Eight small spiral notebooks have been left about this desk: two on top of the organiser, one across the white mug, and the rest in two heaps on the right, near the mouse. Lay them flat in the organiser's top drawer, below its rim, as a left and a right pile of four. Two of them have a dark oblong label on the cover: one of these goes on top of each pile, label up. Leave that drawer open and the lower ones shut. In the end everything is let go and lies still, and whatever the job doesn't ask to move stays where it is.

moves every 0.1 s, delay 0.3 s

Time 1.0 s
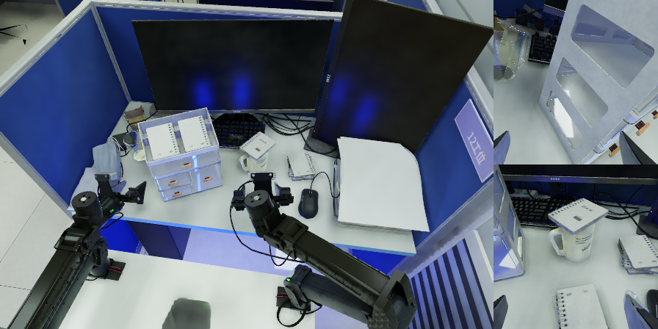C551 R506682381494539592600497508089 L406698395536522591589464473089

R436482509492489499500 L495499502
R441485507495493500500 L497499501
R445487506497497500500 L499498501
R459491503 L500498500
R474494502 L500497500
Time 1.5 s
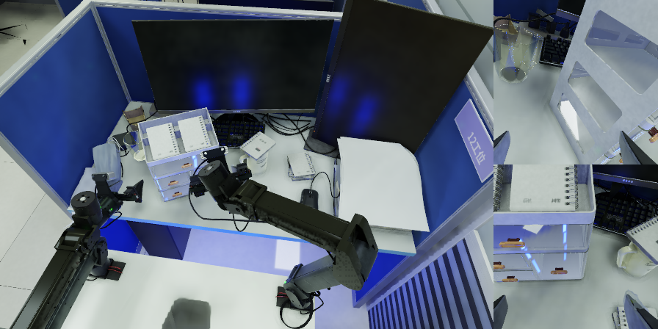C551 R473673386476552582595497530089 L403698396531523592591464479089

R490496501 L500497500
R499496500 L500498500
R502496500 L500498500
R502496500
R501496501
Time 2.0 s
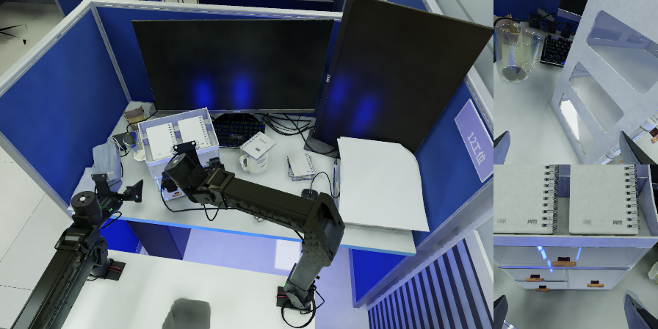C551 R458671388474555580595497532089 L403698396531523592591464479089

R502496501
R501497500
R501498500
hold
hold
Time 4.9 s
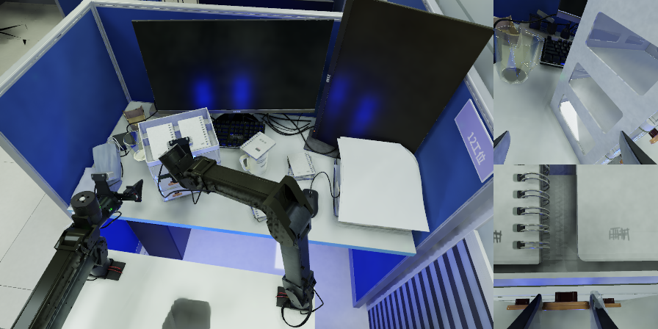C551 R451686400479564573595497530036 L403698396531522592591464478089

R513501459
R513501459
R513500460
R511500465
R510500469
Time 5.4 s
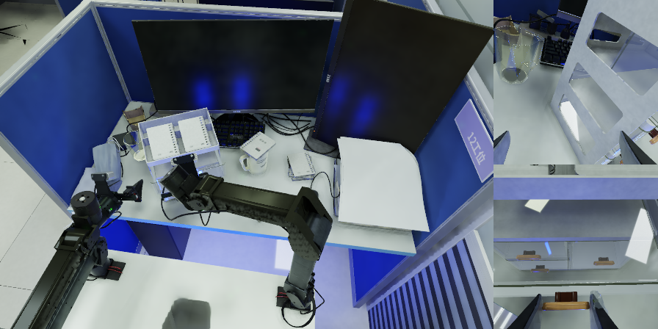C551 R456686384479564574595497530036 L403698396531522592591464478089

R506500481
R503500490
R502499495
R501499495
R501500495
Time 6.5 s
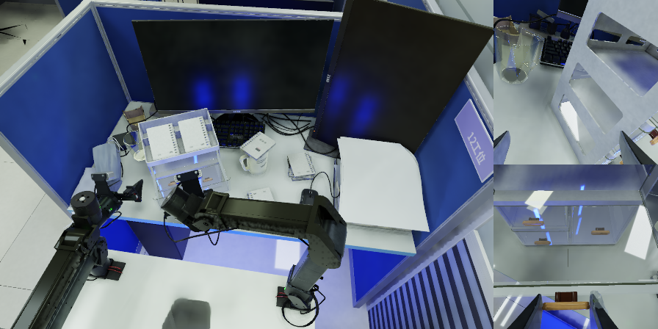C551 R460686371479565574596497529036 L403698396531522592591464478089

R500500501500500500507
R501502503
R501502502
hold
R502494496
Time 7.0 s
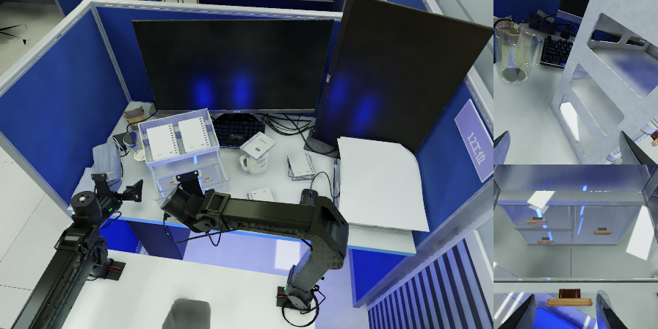C551 R460685370478565573595497531046 L403698396531522592591464478089

R504486490
R506474490
R508465495
R508465506500501500510
R508469514500501499510
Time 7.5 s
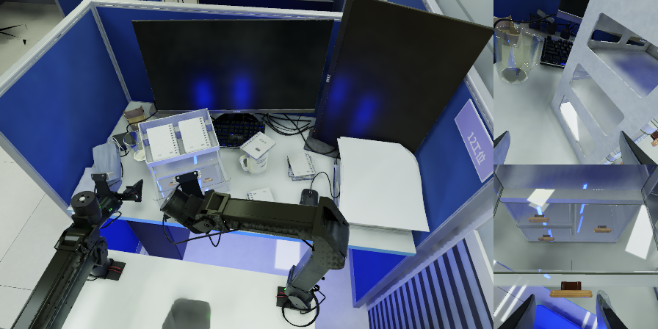C551 R461682368478565572595497532046 L403698396531522592591464478089

R503477532499499498522
R499484546497498497517
R494490559497497497524
R491492564497496497516
R490493565498496498510
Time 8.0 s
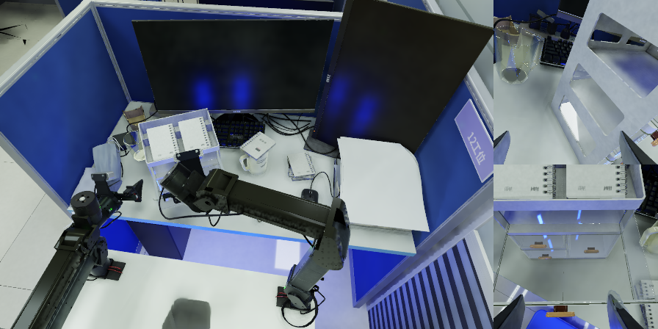C551 R463667377479565573595498530067 L403698396531522592591464478089

R491492562498496499500
R493493547499496499500
R495496534499497499500
R496498515
R499499504
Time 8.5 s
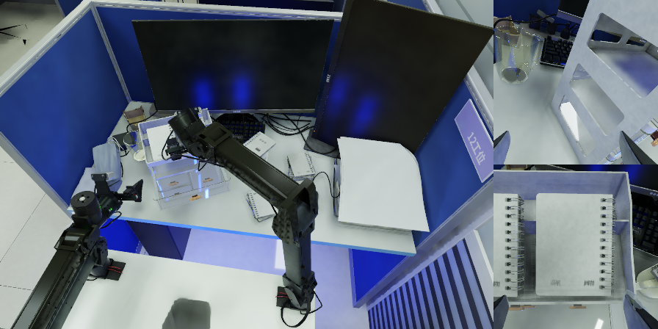C551 R460664408479569570595497531088 L403698396531522592591464478089

R499498498
R499498499
R499499499
R499498499
hold
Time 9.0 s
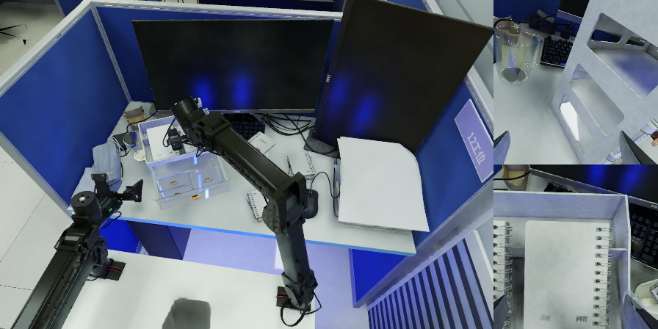C551 R459663415479569569594496533088 L403698396531522592591464478089

R497501506501501501500
R495504512502502503500
R495507515503503503500
R496509513503503503500
R497509509502502502500
R499507507
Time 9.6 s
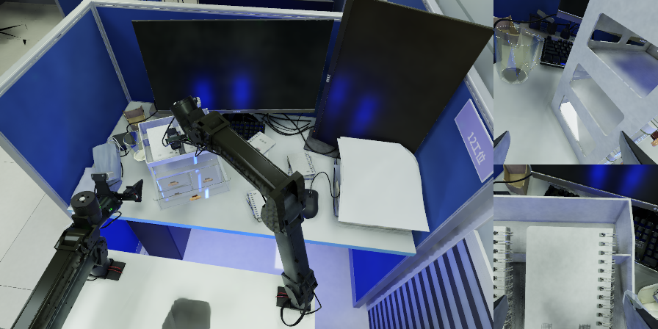C551 R458664417478568570594497533088 L403698396531522592591464478089

R500506506
R499507506
R499505505
R500503503
R501501502500501500483
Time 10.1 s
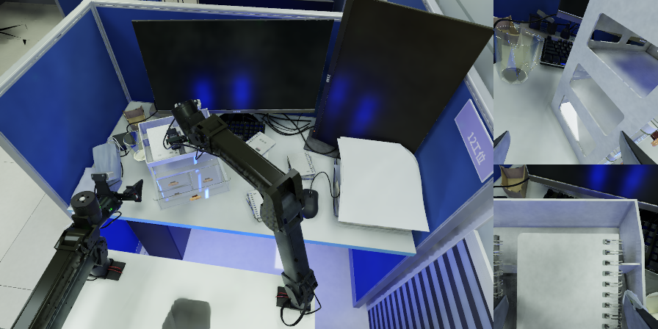C551 R457668420478567571595498531088 L403698396531522592591464478089

R501500502500501500483
R501500501500501500490
R501500501500501500491
R501500501500501500491
R500489502
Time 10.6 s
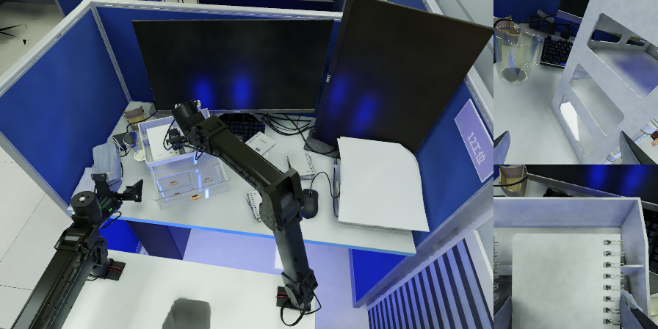C551 R457669420478567571595498531081 L403698396531522592591464478089

R500477502
R502474497502500500490
R504479491
R510488474501500496490
R515490459500501493490
R518496456493502488490
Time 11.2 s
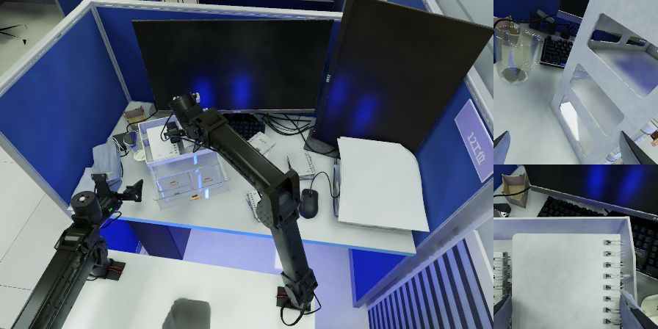C551 R457663420479567571595498531081 L403698396531522592591464478089

R518506459485502484490
R517516462479503482490
R514522462476503483490
R512521464481503487490
R510518465486502492490
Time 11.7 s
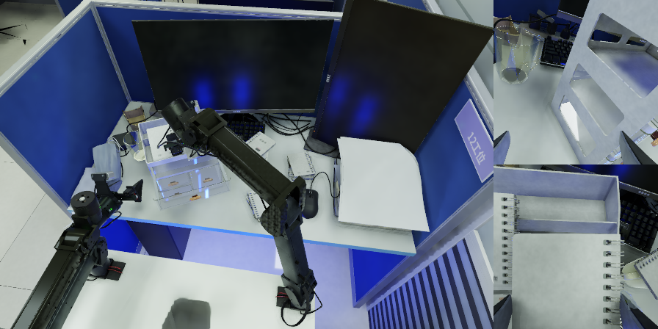C551 R462660404490576564594487531081 L403698396531522592591464478089

R505508478493501497490
R502502490
R502498497
R502498497
R502498497
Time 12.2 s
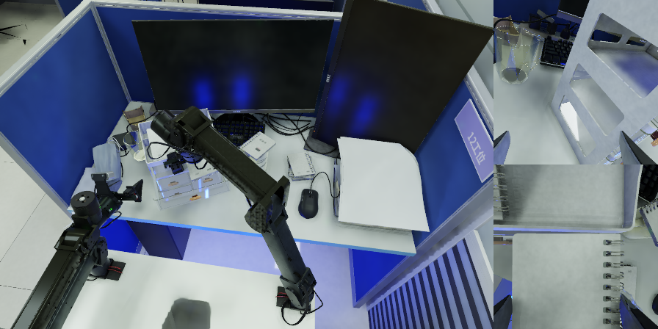C551 R465668391504589545593480532081 L403698396531522592591464478089

R502498497
R502498498
R501499499
hold
hold
hold
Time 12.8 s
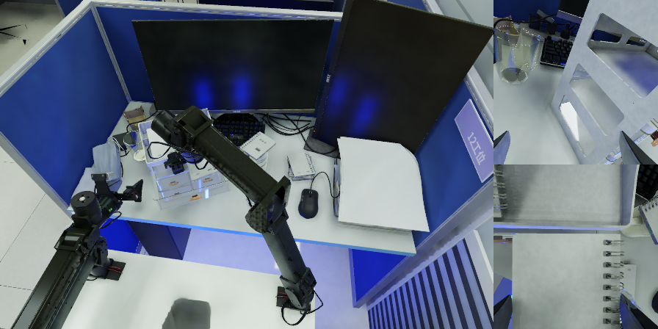C551 R465667391504589545593480531081 L403698396531522592591464478089

R501507502
R501514504
R499522505
R498526504
R497525503
R496523504
R497521504
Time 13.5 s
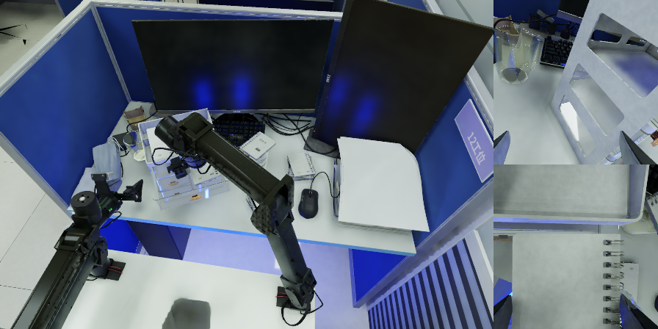C551 R466674391505590543593480531081 L403698396531522592591464478089

R498520504
R498517504
R498515503
R498508503
R498502503
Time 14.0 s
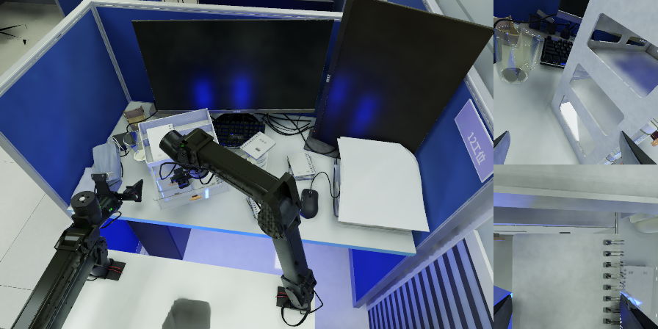C551 R466686391505590544593480531081 L403698396531522592591464478089

R499500502
hold
hold
R500500501500499500514
R500500501500499500508
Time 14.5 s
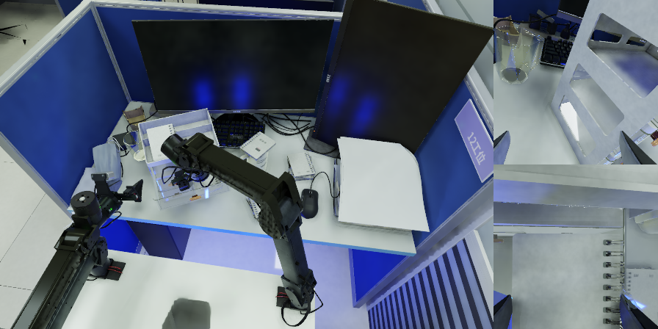C551 R466688391504590544593480531081 L403698396531522592591464478089

R500500500500499500506
hold
hold
hold
R500488500
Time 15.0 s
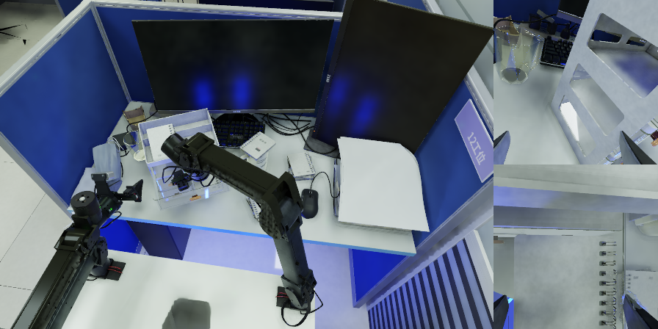C551 R466688392503589545593480532088 L403698396531522592591464478089

R500476500
R501466500
R502466498
R508473493498500497500
R513482488498500497500
R527488477498501498500
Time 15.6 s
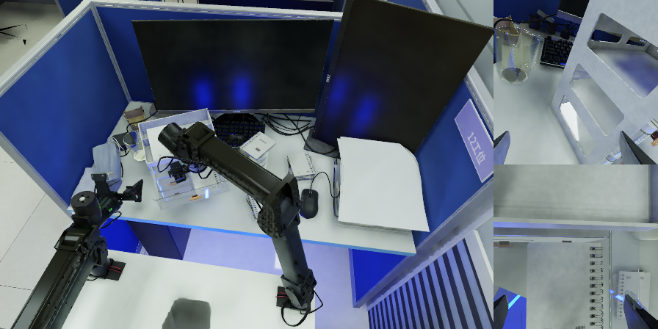C551 R465677392501589546593482532088 L403698396531522592591464478089

R540487468499501501500
R548494466499502503500
R549505469499502505500
R543519479499503505500
R536525487499502506500
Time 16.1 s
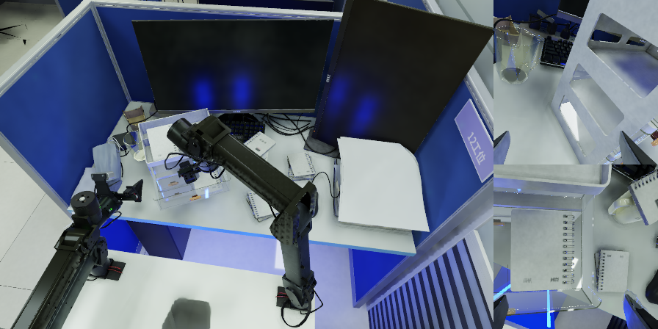C551 R477668382503590544593482532088 L403698396531522592591464478089

R531539500499502506500
R530548509499502507500
R527553517500501507500
R524554522500500507500
R522553525501499505500
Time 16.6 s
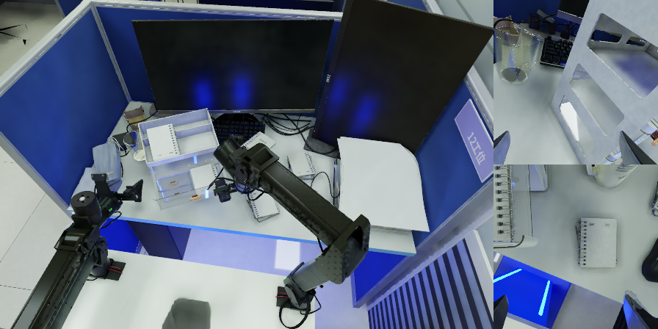C551 R501684374497591541596491526088 L403698396531522592591464478089

R521551525502499504500
R513541522502498502500
R505532519502498501500
R499516512502498501500
R498506506
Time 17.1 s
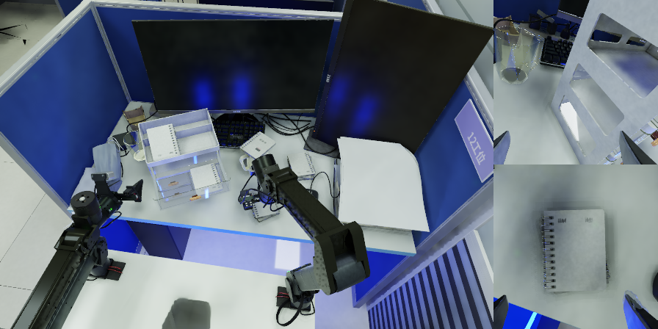C551 R514708382493592539597497523088 L403698396531522592591464478089

R498501503
R499502501
R499502500
hold
hold
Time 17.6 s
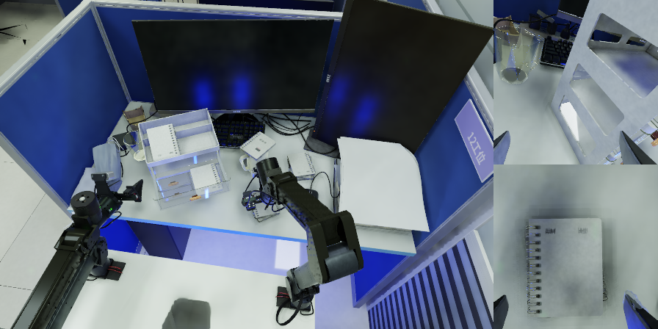C551 R515713386492591541597497524088 L403698396531522592591464478089

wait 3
R498506505
R497512510
R496515512
R496514512500499501500
R497513509
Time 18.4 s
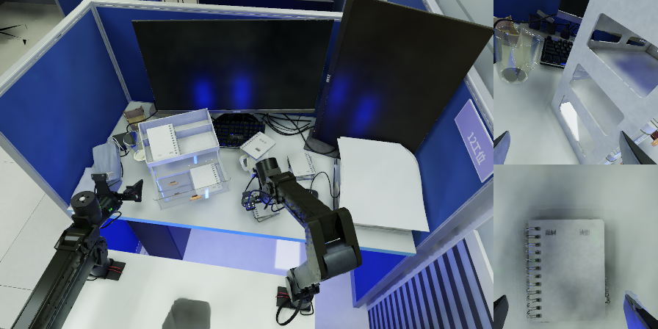C551 R514715387492591540597498524088 L403698396531522592591464478089

R497512507
R498510504
R499508502
R500507501
R500507500
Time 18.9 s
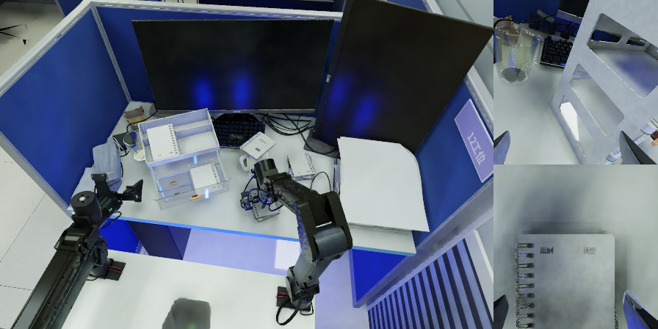C551 R513723391491591540597498525088 L403698396531522592591464478089

R500505500
hold
R500500501501500500483
R500500500500500500483
R500499500500500500490
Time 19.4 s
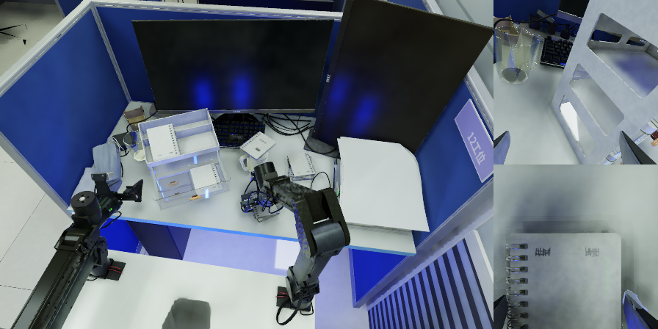C551 R513726391491591540597498525088 L403698396531522592591464478089

R500499500500500500491
R500500500500500500491
R501492500
R502485499
R505470500
R508460500
R505445501500499501490
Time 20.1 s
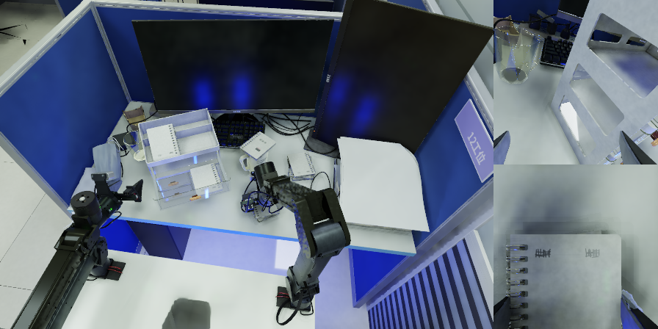C551 R513724391491591540597498525081 L403698396531522592591464478089

R500436502
R491431501498498503490
R486433498497498504490
R476440494496498504490
R469446492495499504490
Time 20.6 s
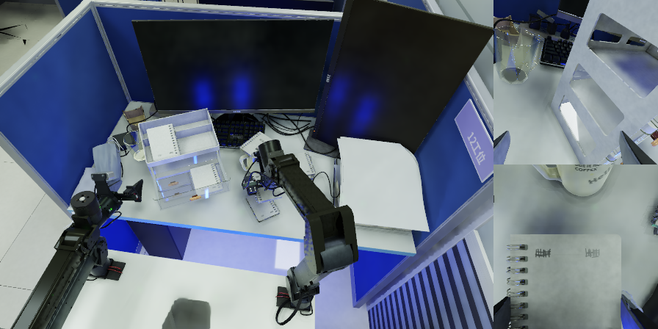C551 R514699394489590542597499526081 L403698396531522592591464478089

R457457489495499505490
R449465487496500505490
R441477485496500504490
R437485486497501504490
R435493487498502503490
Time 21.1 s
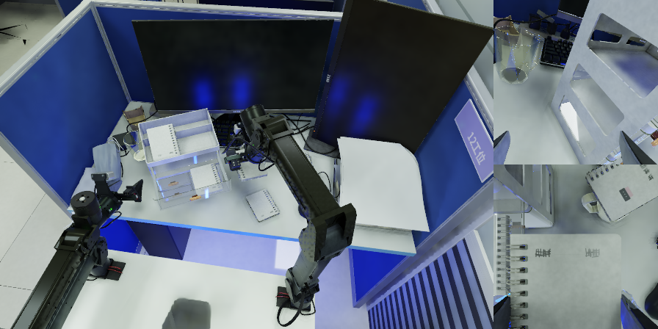C551 R494670392479590538594509532081 L403698396531522592591464478089

R434496488499502503490
R435499490499503502490
R437501491499503501490
R451503494500503500490
R464504496
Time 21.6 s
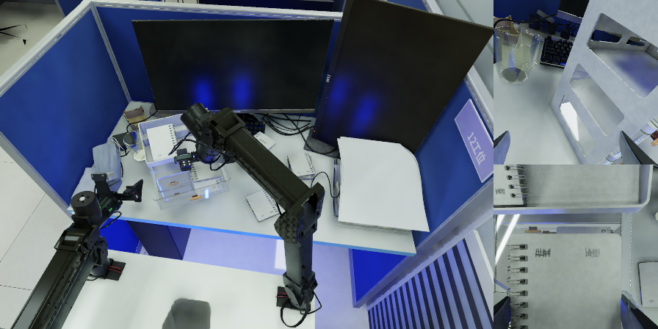C551 R464666386473590534593515534081 L403698396531522592591464478089

R484501500501503500490
R497499500
R502497501
R502497502
R502497501
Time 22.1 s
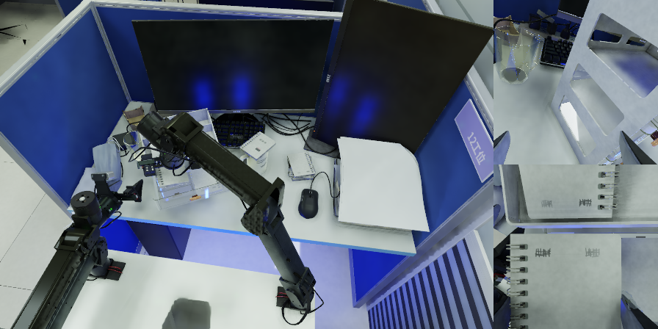C551 R444668384473590533593516533081 L403698396531522592591464478089

R502497501
R501498501
R501498501
hold
hold
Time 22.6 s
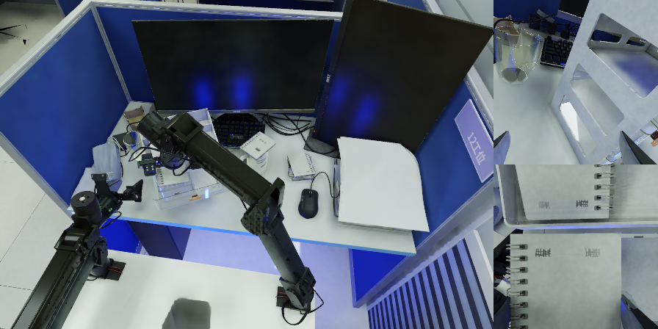C551 R444668384474590534594515532081 L403698396531522592591464478089

R499506501499500500490
R498514503498500499490
R497523503
R497528501
R496527500
R495523502
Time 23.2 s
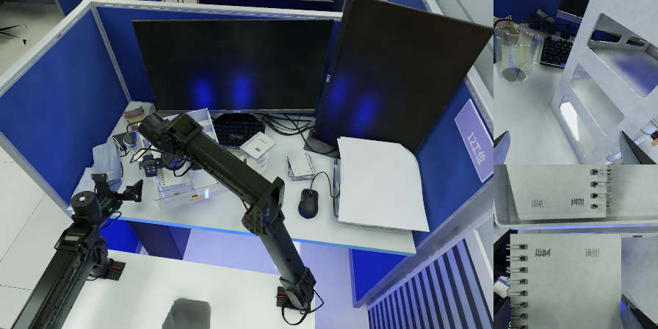C551 R445671384476591534594514531081 L403698396531522592591464478089

R496521502
R496520501
R496517501
R496515501
R497508501
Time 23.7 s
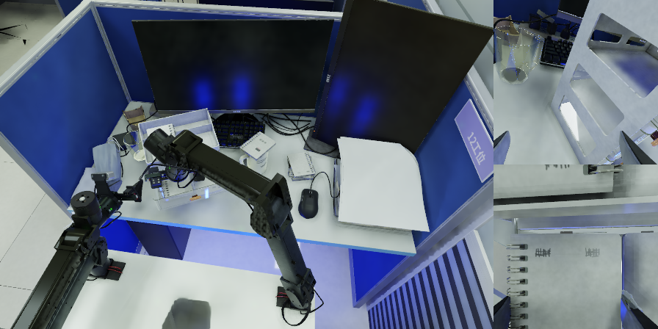C551 R445684384477591533594513530081 L403698396531522592591464478089

R498502501
R498500500
hold
R498501499
hold
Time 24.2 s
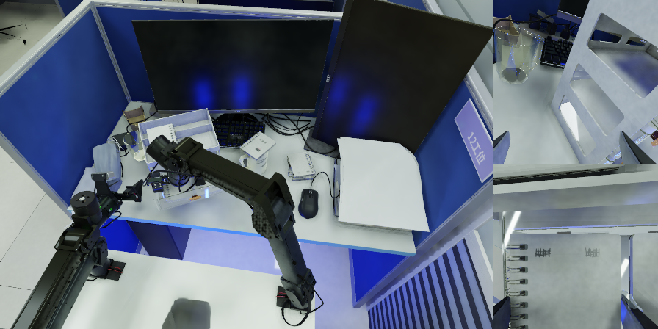C551 R445689385476591534594514530081 L403698396531522592591464478089

hold
hold
hold
hold
R500500500500500500514
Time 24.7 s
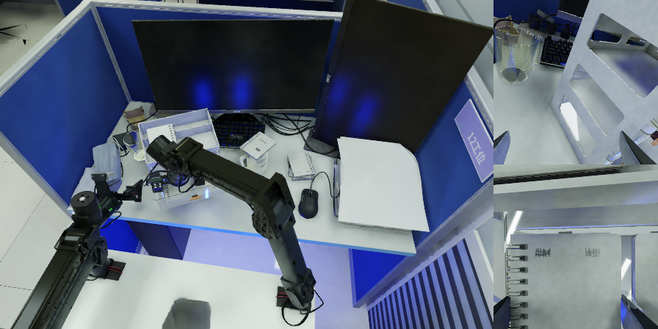C551 R444689384475591533594515531081 L403698396531522592591464478089

R500500500500500500508
R500500500500500500506
hold
hold
hold
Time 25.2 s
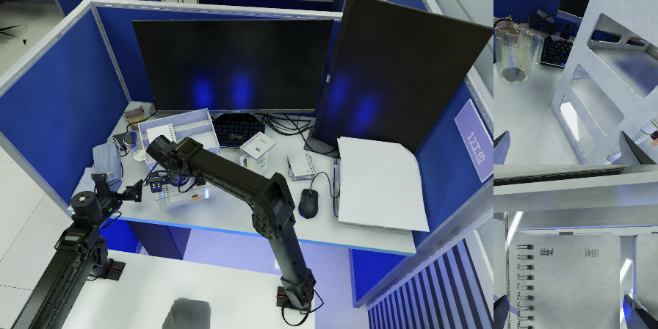C551 R444689384475591533594515531088 L403698396531522592591464478089

R501488500
R501475500
R501466500
R502467498
R509477499498500497500
R516485501498500497500
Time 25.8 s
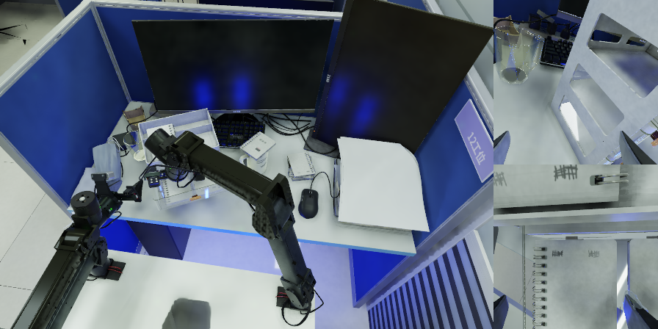C551 R444681385473590535594517531088 L403698396531522592591464478089

R535491511498500497500
R550492518
R562493522500501498500
R565495522501501497500
R563502522501501497500
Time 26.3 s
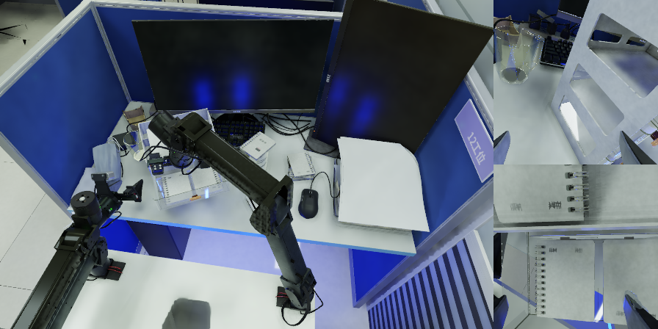C551 R455670389475591533594515530088 L403698396531522592591464478089

R563506523501501497500
R562512522502501496500
R562516522502501496500
R559522522502501496500
R558526522502501496500
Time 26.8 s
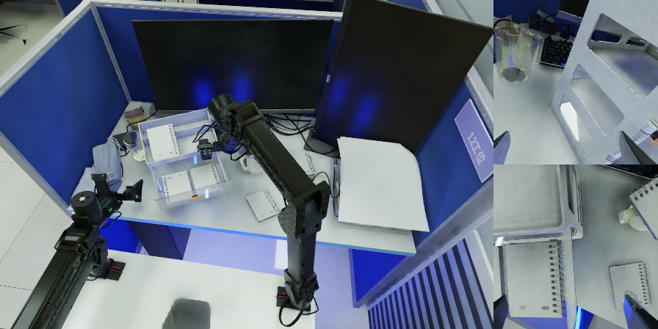C551 R485670399480591535596511525088 L403698396531522592591464478089

R555531523502501496500
R553534524503501497500
R551536525503500497500
R550537527503500497500
R549540529502500498500
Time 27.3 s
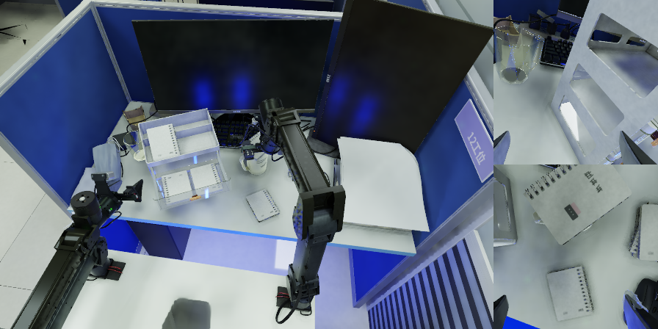C551 R516682408489592537598504520088 L403698396531522592591464478089

R548542529501500498500
R545542529
R543542529
R530535525
R519528521
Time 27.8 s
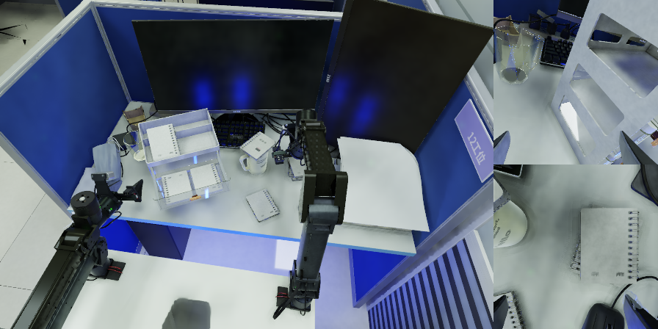C551 R541701420494592540599499516088 L403698396531522592591464478089

R507514513
R502505506
R499500503
R499501502
R499501501
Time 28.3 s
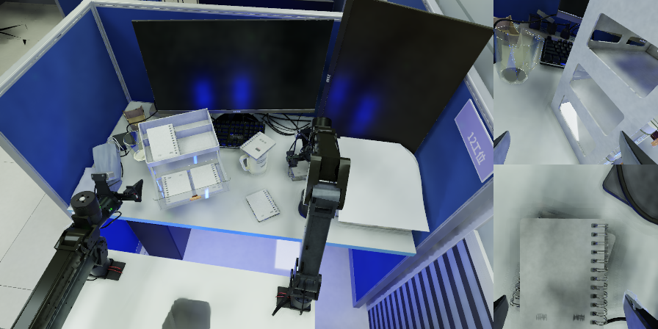C551 R553715428494592539598498517088 L403698396531522592591464478089

R499501501
hold
hold
hold
hold
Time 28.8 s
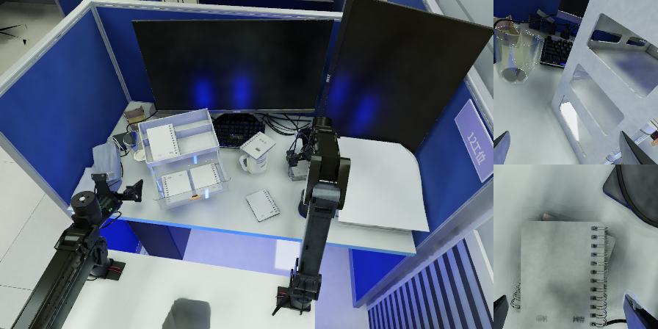C551 R553715428494591540598499518088 L403698396531522592591464478089

hold
R497504505500501500500
R494509511
R494512510
R496512506500502499500
R500510503
R500509500
R501510499
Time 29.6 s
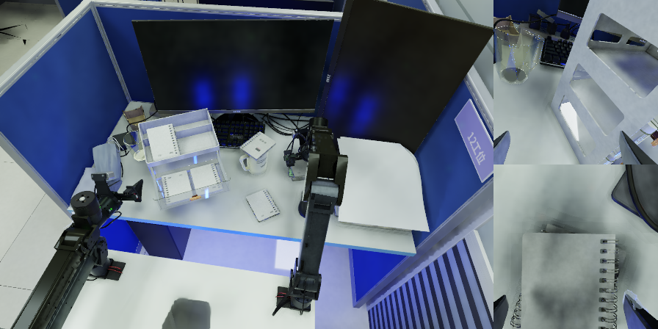C551 R551719432493591540598499518088 L403698396531522592591464478089

R501509499
R501506499
R500503498
R501502499500501500483
R501502498500501500483
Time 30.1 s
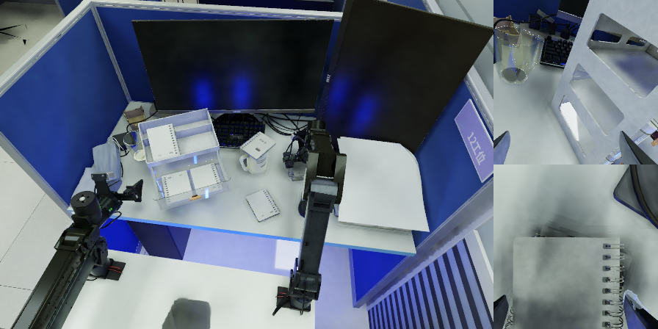C551 R551722432494591541598499517088 L403698396531522592591464478089

R500501499500501500490
R500501499499501500491
R500501498499501500491
R500491497
R500481497
